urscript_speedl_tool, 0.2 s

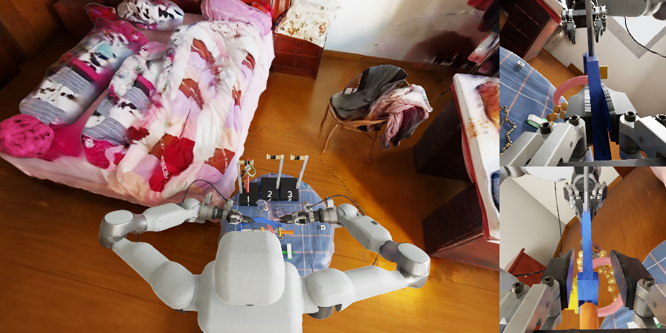R 132 1165 442, -99 13 -6, 5 71 70, 35. L -2 1170 438, 97 13 -19, -4 -71 -71, 10. Camera 1442, -1 84 54, 100 1 0

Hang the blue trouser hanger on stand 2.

speedl(in_tool([0.002, -0.003, 0.116, 0.00, 0.00, 0.00]), a=5) # right
rq_move(164) # right
speedl(in_tool([0.000, 0.000, 0.000, 0.00, 0.00, 0.00]), a=5) # left
rq_move(255) # left
